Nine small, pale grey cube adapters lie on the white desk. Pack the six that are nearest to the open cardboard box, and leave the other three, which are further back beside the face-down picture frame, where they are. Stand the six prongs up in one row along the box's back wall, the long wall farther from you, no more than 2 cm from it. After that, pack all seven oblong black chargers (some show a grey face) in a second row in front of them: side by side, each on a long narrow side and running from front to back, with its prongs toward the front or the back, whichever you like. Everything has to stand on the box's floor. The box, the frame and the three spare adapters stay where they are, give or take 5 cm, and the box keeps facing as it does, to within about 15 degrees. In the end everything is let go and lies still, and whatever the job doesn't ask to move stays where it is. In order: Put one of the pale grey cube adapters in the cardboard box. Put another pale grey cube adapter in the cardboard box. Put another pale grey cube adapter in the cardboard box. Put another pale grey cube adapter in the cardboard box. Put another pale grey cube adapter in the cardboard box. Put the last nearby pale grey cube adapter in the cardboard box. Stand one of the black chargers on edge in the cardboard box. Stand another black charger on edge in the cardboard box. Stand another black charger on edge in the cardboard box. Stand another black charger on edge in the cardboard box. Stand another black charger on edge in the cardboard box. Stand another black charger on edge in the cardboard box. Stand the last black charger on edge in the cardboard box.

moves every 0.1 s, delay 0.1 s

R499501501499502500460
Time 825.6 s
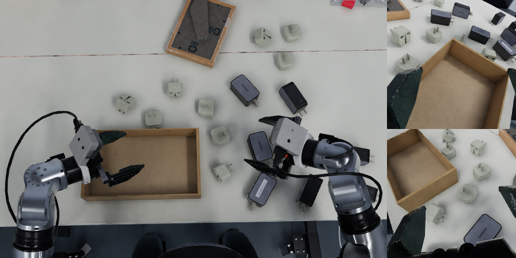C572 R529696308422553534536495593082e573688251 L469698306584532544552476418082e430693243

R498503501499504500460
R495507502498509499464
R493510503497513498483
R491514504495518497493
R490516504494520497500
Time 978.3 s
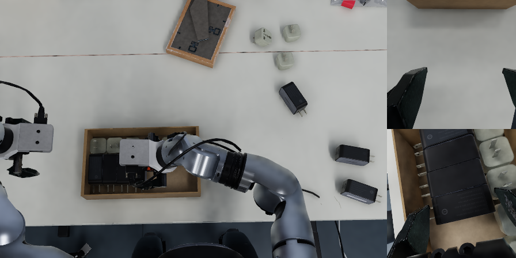C572 R468717300439579497497502600072e535680282 L423703304527596504502504400072e428656261

R506462501503499499500
R510463503507497498500
R516475506513495497500
R519485508517493496500
R523495510520492495500
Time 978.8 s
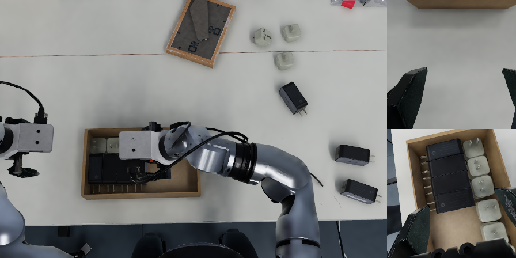C572 R472703302440580503493491599072e538671284 L423703304527596504502504400072e428656261

R523498512522491495500
R522500512522491495500
R522500513523491495500
R522500513523492495500
R522500514523492495500
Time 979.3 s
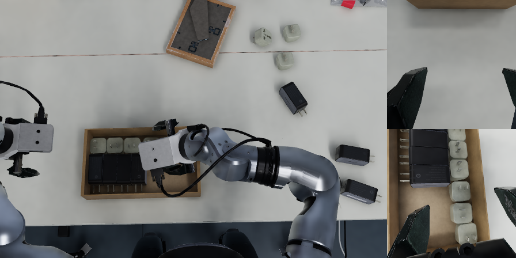C572 R482702306444580521479462590072e549668283 L423703304527596504502504400072e428656261

R522500513523492495500
R522500514523492495500
R523500514523492496500
R522500514523492496500e520502487
R523500514523492495500
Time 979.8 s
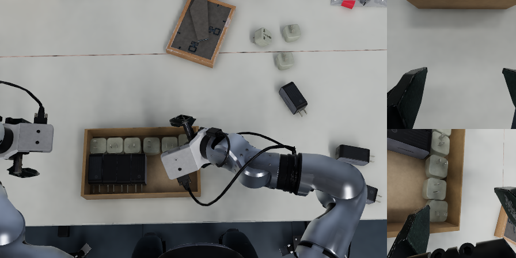C572 R492703312445573540467437570072e558666279 L423703304527596504502504400072e428656261

R522498514523492495500
R526498514523492494500
R528499513522491494500
R531500512521490492500
R534501512521490491500
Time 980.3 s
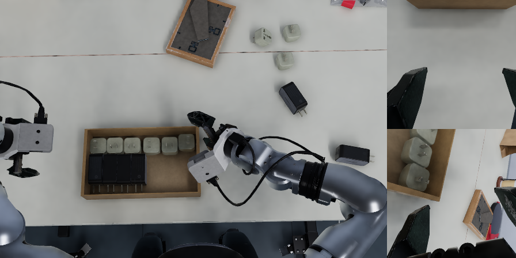C572 R502703317443561555454421541072e567665273 L423703304527596504502504400072e428656261

R539502510518491490500
R541503508515491489500
R543503505510492488500
R543503502507493487500
R544502499503494487500
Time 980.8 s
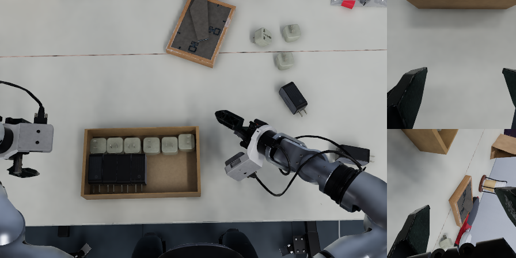C572 R518703320442556559439422514072e573661266 L423703304527596504502504400072e428656261

R544502498501495486500
R545503496496496486500
R545503494494497486500
R546504492491499485500
R546504490490500485500
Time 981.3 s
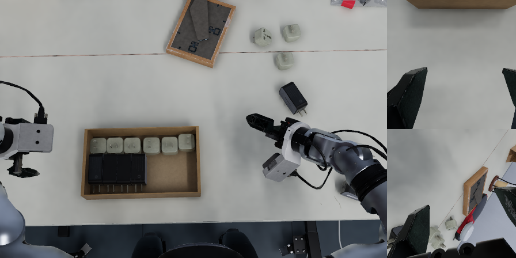C572 R535703318449568553424436509072e576656261 L423703304527596504502504400072e428656261

R547504490489501485500
R549504490488501484500
R549504489488501484500
R549504488488502484500
R548503488488502485500
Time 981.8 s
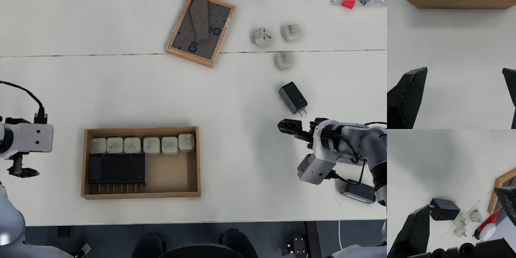C572 R553704314465585540411456514072e575653261 L423703304527596504502504400072e428656261

R548503488488501485500
R549503488488501484500
R550503487488502484500
R550502486488502484500
R549502486489502484500
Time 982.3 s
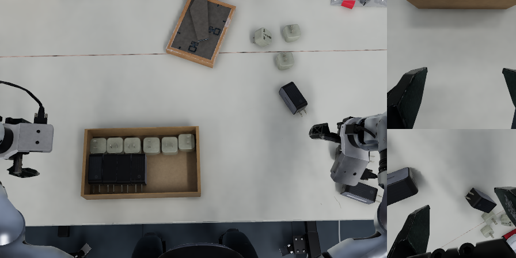C572 R569704311483595525404479516072e572651265 L423703304527596504502504400072e428656261

R538502489492503487500
R533506490493503489500
R528508492494502491500
R528508493495502491500
R526507493496502492500
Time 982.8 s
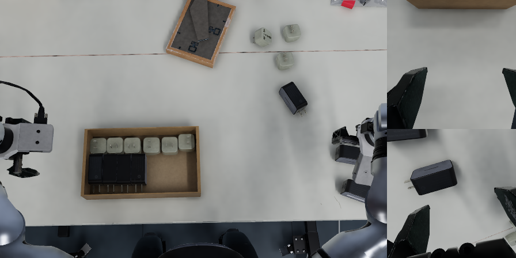C572 R581705308498599515402495517072e569651269 L423703304527596504502504400072e428656261

R520508494497502494500
R514509495498502496500
R511509496499502497500
R509509497500502498500
R508508499500502498500e498500502
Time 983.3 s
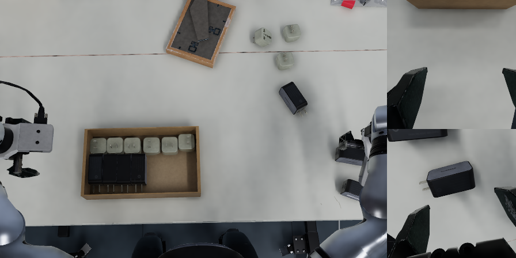C572 R585709306503599511401501517072e568653270 L423703304527596504502504400072e428656261

R507508500e498500503
R509506498500503497500
R510503497500503497500
R508501497500502498500
R508501497
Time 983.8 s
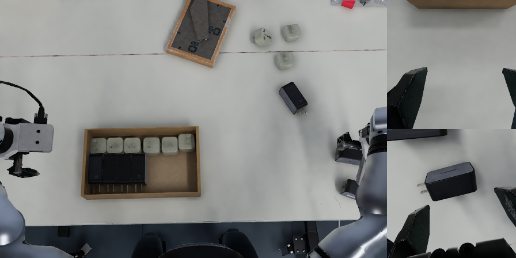C572 R585711307503599512401501517072e568654271 L423703304527596504502504400072e428656261

R508500498
R508500497500502498500
R506500498
R504500499
R502501499
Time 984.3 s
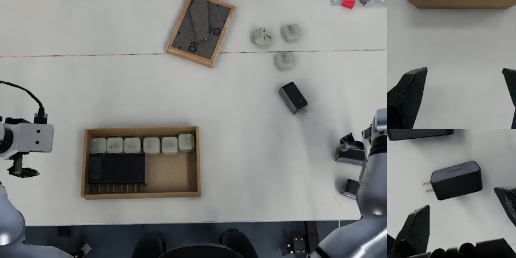C572 R586711306504599512402502518072e568654271 L423703304527596504502504400072e428656261

hold
hold
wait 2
R500504500500501500507
R499509500501501500507
R498513502501501500505
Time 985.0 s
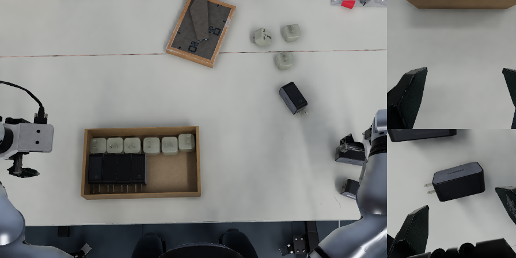C572 R587713306505599511402503519076e568654271 L423703304527596504502504400072e428656261

R496513504
R497512504
R499509504
R498506503
R498505503
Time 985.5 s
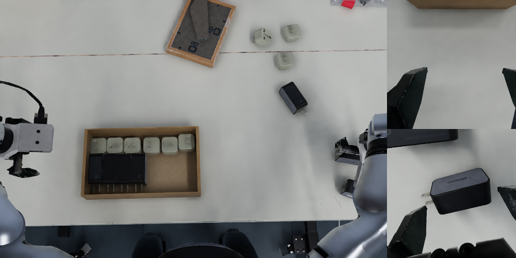C572 R587718306505599511402503519079e568657272 L423703304527596504502504400072e428656261

R499506503
R499507502
R499506503
R498503502
R499501502
